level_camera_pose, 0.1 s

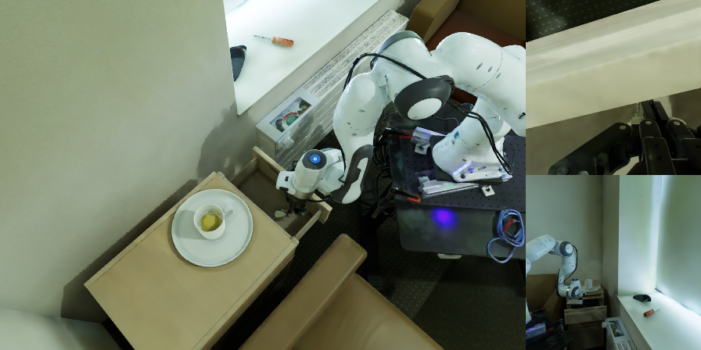R 111 1204 463, -12 99 -8, 50 -1 -87, 6. Camera 1266, 0 89 45, 100 0 0
R528801366488599492550499413006

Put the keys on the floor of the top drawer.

R525803365487599492551499414000
